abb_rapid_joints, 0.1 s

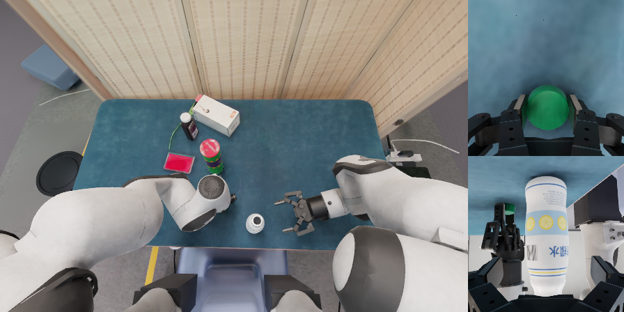R joints 11 18 -35 -144 55 89 -34, 313 -195 123, -20 92 -34, -98 -21 1, 85. L joints 1 17 -28 -149 27 162 -123, 363 24 20, 0 0 -100, 44 -90 0, 38. Camera 226 -52 870, 40 3 -92, 1 -100 -3
T_ROB_R: MoveAbsJ [10.7,18.1,-35.0,-144.2,54.5,89.4,-33.6], vmax, fine, tool0;
T_ROB_R: g_MoveTo 84.6;
T_ROB_L: MoveAbsJ [1.4,16.8,-28.2,-149.1,27.0,162.2,-122.7], vmax, fine, tool0;
T_ROB_L: g_MoveTo 38.1;

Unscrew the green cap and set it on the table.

T_ROB_R: g_MoveTo 84.5;
T_ROB_L: MoveAbsJ [1.4,16.8,-28.2,-149.1,27.0,162.2,-122.6], vmax, fine, tool0;
T_ROB_L: g_MoveTo 72.2;
